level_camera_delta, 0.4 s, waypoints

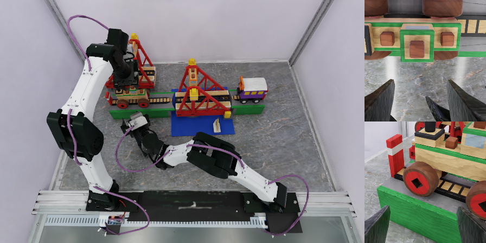R -240 715 432, -50 -20 84, 86 4 52, 60. L -232 641 529, 0 90 44, 100 -2 4, 45. Camera 850, -3 87 49, 100 3 0

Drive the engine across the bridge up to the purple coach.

R500500500500501501501 L498501509506502503501
